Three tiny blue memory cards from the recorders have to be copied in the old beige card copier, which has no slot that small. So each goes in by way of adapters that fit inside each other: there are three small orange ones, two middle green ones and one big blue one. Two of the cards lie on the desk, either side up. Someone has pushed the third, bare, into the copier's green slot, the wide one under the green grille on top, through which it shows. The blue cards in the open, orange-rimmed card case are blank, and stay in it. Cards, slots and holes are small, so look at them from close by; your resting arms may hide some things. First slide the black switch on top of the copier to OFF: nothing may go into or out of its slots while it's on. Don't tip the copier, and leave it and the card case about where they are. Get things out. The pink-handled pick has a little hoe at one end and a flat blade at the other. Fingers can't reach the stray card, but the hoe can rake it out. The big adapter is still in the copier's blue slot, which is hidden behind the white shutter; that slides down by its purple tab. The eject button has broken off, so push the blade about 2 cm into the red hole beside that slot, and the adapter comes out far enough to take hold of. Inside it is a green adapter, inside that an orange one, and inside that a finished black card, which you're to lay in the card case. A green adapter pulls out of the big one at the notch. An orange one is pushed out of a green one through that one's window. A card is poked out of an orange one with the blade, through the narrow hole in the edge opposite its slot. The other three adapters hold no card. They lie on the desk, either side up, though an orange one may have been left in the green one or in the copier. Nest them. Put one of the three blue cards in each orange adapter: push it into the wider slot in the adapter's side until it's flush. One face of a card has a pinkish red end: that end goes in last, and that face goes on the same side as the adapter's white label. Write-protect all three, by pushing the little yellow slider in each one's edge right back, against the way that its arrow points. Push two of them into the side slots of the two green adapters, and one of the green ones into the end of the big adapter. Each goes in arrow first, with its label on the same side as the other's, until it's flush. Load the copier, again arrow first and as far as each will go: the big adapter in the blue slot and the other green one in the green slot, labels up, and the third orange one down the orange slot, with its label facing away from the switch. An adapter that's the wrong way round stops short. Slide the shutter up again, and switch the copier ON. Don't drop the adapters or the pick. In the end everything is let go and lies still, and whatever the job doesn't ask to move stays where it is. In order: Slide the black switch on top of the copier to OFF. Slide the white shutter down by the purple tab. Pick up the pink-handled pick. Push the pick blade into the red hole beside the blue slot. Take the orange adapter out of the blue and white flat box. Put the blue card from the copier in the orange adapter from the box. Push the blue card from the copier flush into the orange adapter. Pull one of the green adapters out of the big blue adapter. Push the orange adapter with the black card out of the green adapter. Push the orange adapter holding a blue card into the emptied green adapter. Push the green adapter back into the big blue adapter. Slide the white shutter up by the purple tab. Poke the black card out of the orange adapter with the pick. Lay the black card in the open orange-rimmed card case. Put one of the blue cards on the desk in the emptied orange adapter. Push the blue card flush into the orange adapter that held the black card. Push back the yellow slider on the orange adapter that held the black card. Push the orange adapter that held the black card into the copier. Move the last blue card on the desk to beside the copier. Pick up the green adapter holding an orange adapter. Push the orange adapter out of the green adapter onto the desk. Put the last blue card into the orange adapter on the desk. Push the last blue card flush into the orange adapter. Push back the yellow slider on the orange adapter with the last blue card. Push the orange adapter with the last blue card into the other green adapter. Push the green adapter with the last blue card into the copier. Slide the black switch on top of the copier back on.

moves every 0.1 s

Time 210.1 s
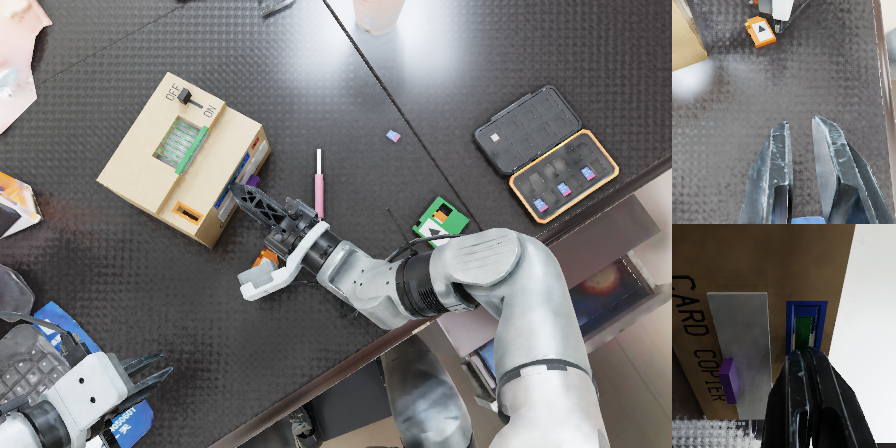C578 R468660293420498560501400498000e535626264 L453657244563564544558499419010e422596189

hold
hold
R508499497
R515498493
R520500490492502505500
R519503487484504510500
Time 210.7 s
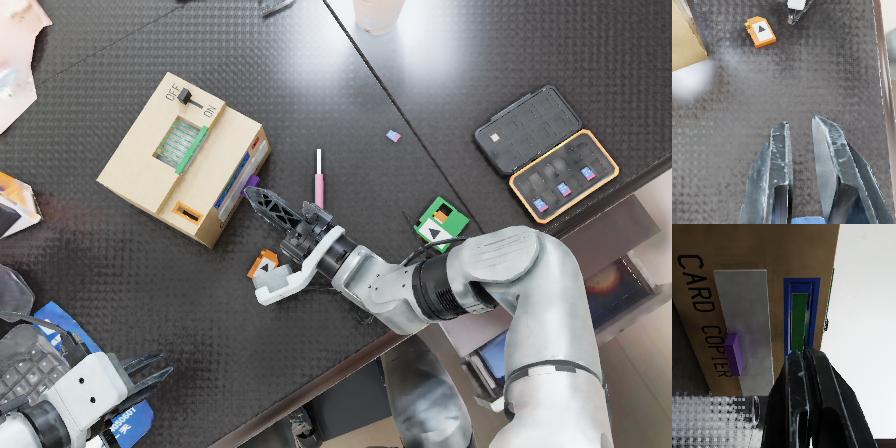C578 R473660292421500561502400503000e539626263 L453657244563564544558499419010e422596189

R513506493472507517514
R506508498466509522510
R501510503461511525507
R500512505459512525500
R499512507458512525500
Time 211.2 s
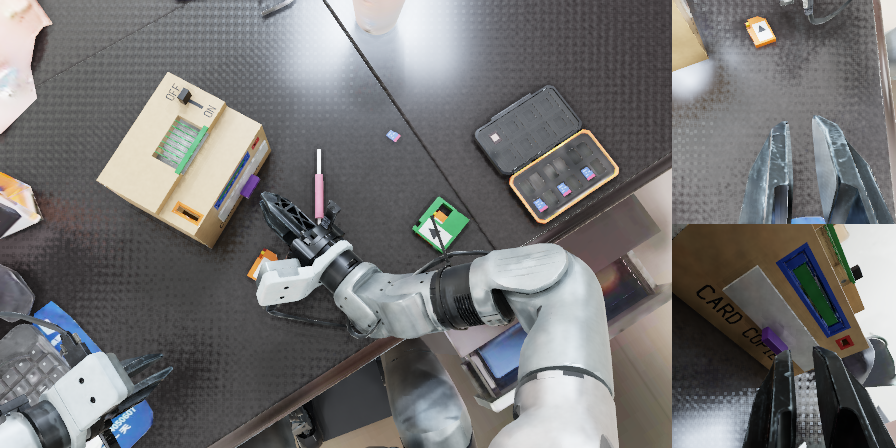C578 R476664291428511569530415544010e544628260 L453657244563564544558499419010e422596189

R499512506458512526500
R500512506458512526500
R500512506458513526500
R500510506462512524500
R500509506465511522500
